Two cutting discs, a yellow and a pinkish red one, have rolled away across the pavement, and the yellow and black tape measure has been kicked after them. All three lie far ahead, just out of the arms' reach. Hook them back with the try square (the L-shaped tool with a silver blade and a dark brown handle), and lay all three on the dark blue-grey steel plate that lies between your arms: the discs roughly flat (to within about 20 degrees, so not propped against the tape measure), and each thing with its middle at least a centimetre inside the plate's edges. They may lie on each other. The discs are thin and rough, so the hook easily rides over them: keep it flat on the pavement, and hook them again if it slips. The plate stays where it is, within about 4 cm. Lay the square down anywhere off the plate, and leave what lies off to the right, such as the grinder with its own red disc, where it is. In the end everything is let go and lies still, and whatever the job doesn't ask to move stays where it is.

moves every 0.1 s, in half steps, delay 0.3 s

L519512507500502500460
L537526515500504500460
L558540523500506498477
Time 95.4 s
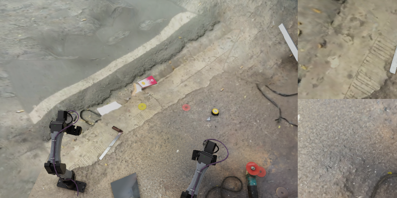C554 R586923447511589544597501475093 L371925496514589543596499471093

L566544529504506498500
L559538533506502498500
L559540537508500497500
L561540541508500497500
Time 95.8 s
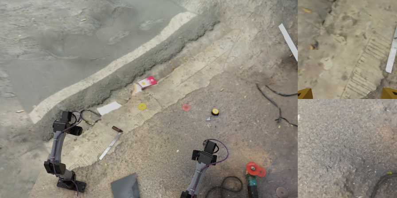C554 R586923447511589544597501475093 L377930496517590540594498466052

L566546543508502497500
L549532538506500498500
L549532538508500497500
L553534538508500497500
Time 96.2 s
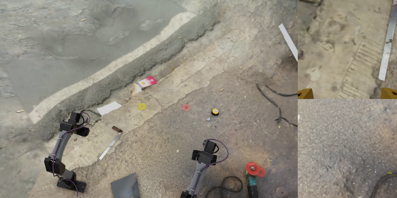C554 R586923447511589544597501475093 L388938499519590539592498461052

L567546537506502498500
L553538532
L551538534506500496500
L553540534508500495500
